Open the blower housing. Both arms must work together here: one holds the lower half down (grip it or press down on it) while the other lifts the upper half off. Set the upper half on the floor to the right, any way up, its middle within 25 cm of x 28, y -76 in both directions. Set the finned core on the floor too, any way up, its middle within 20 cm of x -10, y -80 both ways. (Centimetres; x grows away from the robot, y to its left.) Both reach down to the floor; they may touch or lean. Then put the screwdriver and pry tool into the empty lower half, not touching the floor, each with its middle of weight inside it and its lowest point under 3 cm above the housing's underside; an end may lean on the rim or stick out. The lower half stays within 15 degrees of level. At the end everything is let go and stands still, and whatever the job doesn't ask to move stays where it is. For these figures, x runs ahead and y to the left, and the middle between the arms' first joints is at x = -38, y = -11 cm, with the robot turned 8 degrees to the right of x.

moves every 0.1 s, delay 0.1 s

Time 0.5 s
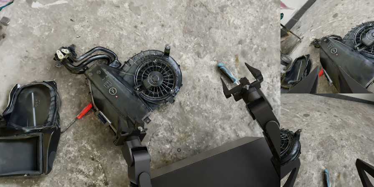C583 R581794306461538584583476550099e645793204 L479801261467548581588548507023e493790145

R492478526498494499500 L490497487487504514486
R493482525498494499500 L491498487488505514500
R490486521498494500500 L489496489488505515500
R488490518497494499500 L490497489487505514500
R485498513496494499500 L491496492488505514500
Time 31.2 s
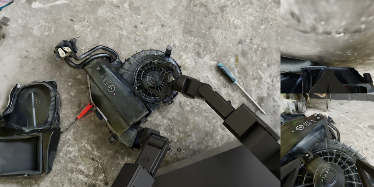C583 R507828305413536534536499593099e605780246 L494864243451585519466501406000e477776194

R506503501499503500500e506501499 L499502498
R507504502499504499500 L499502498
R508509497500501497500 L499502498
R507509496498502498500 L499502498
R507508497498502498500 L499502499
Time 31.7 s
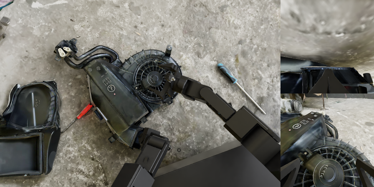C583 R509830305415537537540500592099e606781244 L494864243451585519466501406000e477776194

R505504499 L499502499
R504501501 L499502498
R504501501 L499502498
R504501501 L499502498
R504502501 L499502498
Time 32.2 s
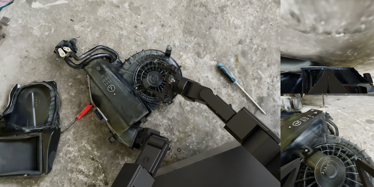C583 R509831304416539537541500591099e607782243 L494864243451585519466501406000e477776194

R505503501 L499502498
R504503501 L499502498
R503502501 L499502498
L499502498
L499502498
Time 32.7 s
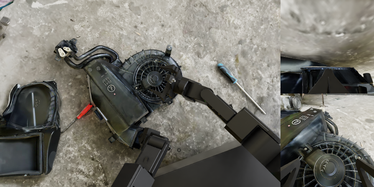C583 R510832304416539538541500591099e607782243 L494864243451585519466501406000e477776194

L499502498
R500503501 L499502498
R499506501 L499502498
R499507501 L499502498
R496507501 L499502498
R494503503 L499502498
R493502503 L499502498
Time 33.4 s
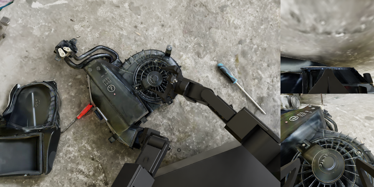C583 R512835304416539538542502591099e607782243 L494864243451585519466501406000e477776194

R489501501 L499502498
R487502499 L499502498
R487501499 L499502498
R488501499 L499502498
R489502500 L499502498
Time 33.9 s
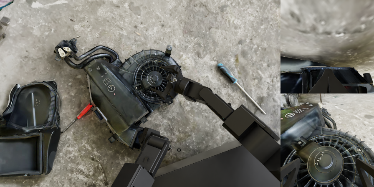C583 R512838305417539539543502590099e604780246 L494864243451585519466501406000e477776194

R489501499 L499502498
R489500499 L499502498
R489500499 L499502498
R490500499 L499502498
R490500499 L499502498
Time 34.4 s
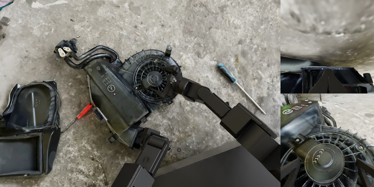C583 R512841305417539539543502590099e601778248 L494864243451585519466501406000e477776194

R490500499 L499502498
R490501498 L499502498
R491503497 L499502498
R492505496 L499502499
R493506495 L499502498
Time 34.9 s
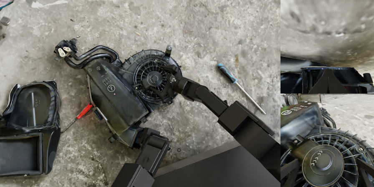C583 R511841307416537540543501590099e598775250 L494864243451585519466501406000e477776194

R494508494 L499502499
R500500500500500500500 L499502499
R500500500500500500500 L499502498
L499502498
R501503499 L499502498
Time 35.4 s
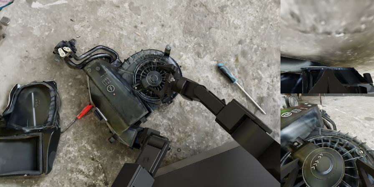C583 R509841307415535540543501590099e595773251 L494864243451585519466501406000e477776194

R501502500 L499502498
L499502498
L499502498
L499502498
R498499499500499498500 L499502498
R497499498499499497500 L499502499
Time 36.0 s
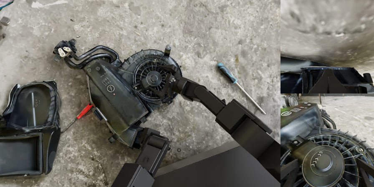C583 R510842307416536540543501590099e596773251 L494864243451585519466501406000e477776194

R496497497500499498486 L499502498
R497500495500499499486 L499502498
R498499496500499500460 L499502498
R499499498500500500460 L499502498
R499499498500500501460 L499502498
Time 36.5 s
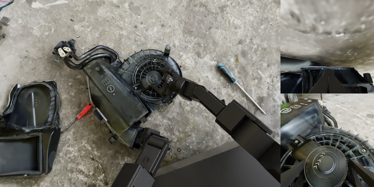C583 R508842306417540538542500591069e596774251 L494864243451585519466501406000e477776194

R500500498501500501460 L499502498
R500500498501500500460 L499502498
R500500499500500500460 L499502498
L499502498
L499502498
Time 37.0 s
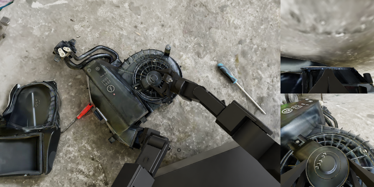C583 R508842306417540538542500591067e596774250 L494864243451585519466501406000e477776194

L499502498
L499502498
L499502499
L499502498
L499502498
L499502498
L499502498
L499502498
L499502498
L499502498
R499498501 L499502498
R498495502 L499502498
R497493503501500501490 L499502498
R496492504 L499502498
R495490505 L499502498
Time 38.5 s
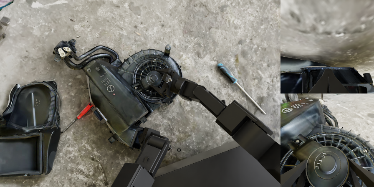C583 R508842306417541538541500591067e597774250 L494864243451585519466501406000e477776194

R494488506 L499502498
R494488506501500503490 L499502498
R495489506501501503490 L499502498
R495490505501501503490 L499502498
R494489505502501503490 L499502498
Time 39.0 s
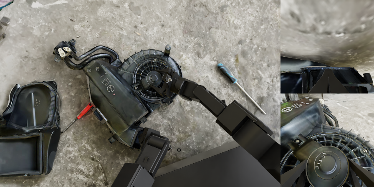C583 R508842306417542537541500591067e597775250 L494864243451585519466501406000e477776194

R494489506502501503490 L499502498
R494488505501501503490 L499502498
R495490505501501503490 L499502498
R495490505501501503490 L499502498
R496490505 L499502498
R496490506 L499502498
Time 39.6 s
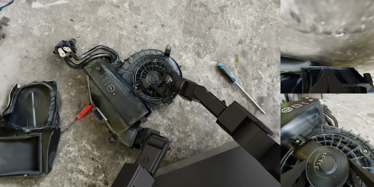C583 R509842306417541538542500591067e597775250 L494864243451585519466501406000e477776194

R496491505 L499502498
R494491503 L499502498
R494492503 L499502498
R494492503 L499502498
R495491503 L499502499
R495490502502499502490 L499502498
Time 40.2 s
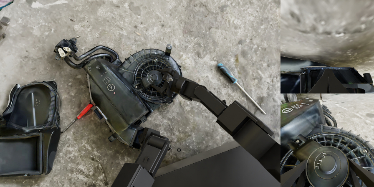C583 R509841306417541539543500590067e598775250 L494864243451585519466501406000e477776194

R496490501 L499502498
R499493500 L499502498
R502496499 L499502498
R502498497500500501490 L499502498
R502500497 L499502498
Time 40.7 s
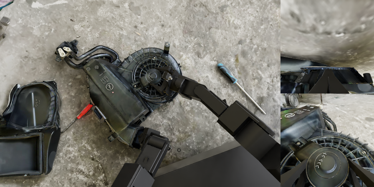C583 R508837307416539539542499591067e599776249 L494864243451585519466501406000e477776194

R500499498 L499502498
L499502498
L499502498
L499502498
L499502498
L499502498
L499502498
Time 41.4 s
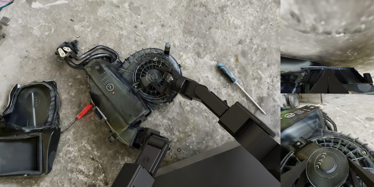C583 R508838307416539539542499591067e600777249 L494864243451585519466501406000e477776194

L499502498
L499502498
L499502498
R501499499501500501490 L499502498
R502499499501500502490 L499502498
R502498499501500503490 L499502498
R502498499501499502490 L499502498
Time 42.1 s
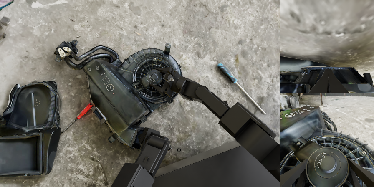C583 R508837306416537539542500591067e601777248 L494864243451585519466501406000e477776194

R502497499501499502490 L499502498
R502497500502499503490 L499502498
R501497499502500503490 L499502498
R501498498501499501490 L499502498
R501501497 L499502498
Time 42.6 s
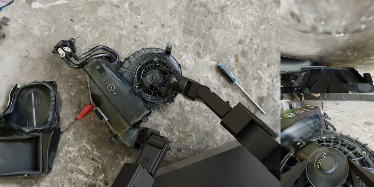C583 R509835306414532539541500591067e602778248 L494864243451585519466501406000e477776194

L499502498
L499502498
L499502499
L499502498
L499502498
L499502498
L499502498
L499502498
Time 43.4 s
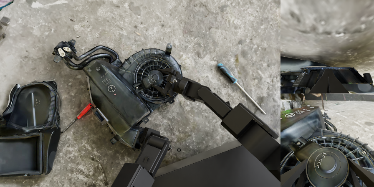C583 R510836305413532538540500591067e603778247 L494864243451585519466501406000e477776194

L499502498
R500497501 L499502498
R500493501500500501490 L499502498
R500489501 L499502498
R499486500 L499502498
R499490499 L499502498
R499493500 L499502498
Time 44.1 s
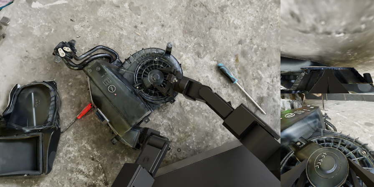C583 R510834305413532538540499592067e605779247 L494864243451585519466501406000e477776194

R500496501 L499502498
R500497501 L499502499
R500497501 L499502498
R500497501 L499502498
R500497500 L499502498
L499502498
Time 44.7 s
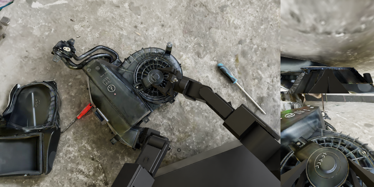C583 R510833306413531538540499592067e605780246 L494864243451585519466501406000e477776194

L499502498
L499502498
L499502498
R500497500 L499502498
R500492500 L499502498
R500488500 L499502498
